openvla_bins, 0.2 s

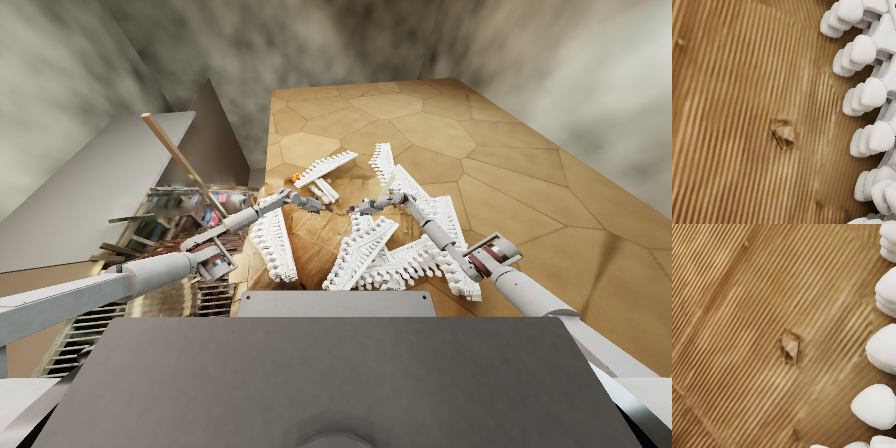R 95 -57 1021, -48 15 86, 88 12 47, 77. L -54 -66 1030, 51 17 84, 86 -8 -50, 78. Base. Camera 955, 0 -59 -81

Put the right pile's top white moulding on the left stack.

128 128 128 128 128 128 248 128 128 128 128 128 128 255 130 121 124
